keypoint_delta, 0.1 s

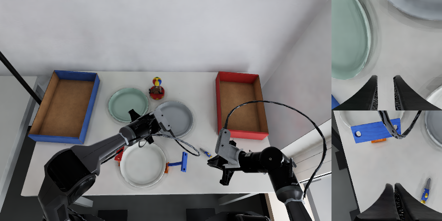R 182 707 189, -57 81 15, 34 6 94, 6. L -86 780 350, -26 90 36, 55 44 -70, 21. Camera 850, 3 87 48, 100 -3 0

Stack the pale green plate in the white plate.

R500500500499499496502500504 L473499506510501507521496522
